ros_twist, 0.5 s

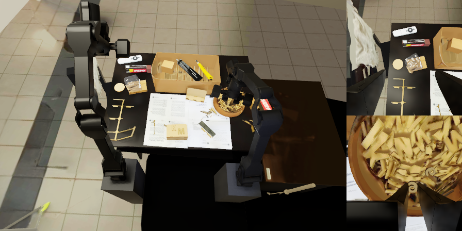R 353 -224 50, -5 0 -100, -28 -96 1, 10. L 392 303 334, 55 2 -84, 3 -100 0, 67. Camera -180 35 934, 46 1 -89, 4 -100 1

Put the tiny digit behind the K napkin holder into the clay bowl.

right_twist: {linear: {x: -0.002, y: 0.000, z: -0.012}, angular: {x: 0.01, y: -0.01, z: 0.01}}
right_gripper: {position: 0.026}
left_twist: {linear: {x: 0.000, y: 0.000, z: 0.000}, angular: {x: 0.00, y: 0.00, z: 0.00}}
left_gripper: {position: 0.067}
